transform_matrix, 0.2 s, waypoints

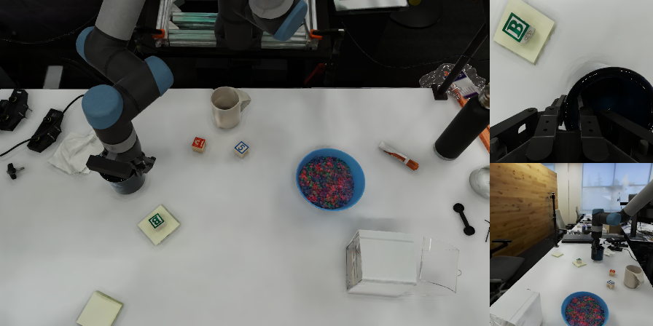R 491 -256 95, 0 0 -100, -26 -97 0, 13. Camera 964 19 1060, -45 0 -89, 0 100 0
matrix: 0.966 -0.257 0.000 0.491 -0.257 -0.966 -0.002 -0.256 0.001 0.001 -1.000 0.095; gripper: 0.013

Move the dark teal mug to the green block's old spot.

matrix: 0.967 -0.256 -0.002 0.491 -0.256 -0.967 -0.001 -0.255 -0.001 0.001 -1.000 0.085; gripper: 0.000
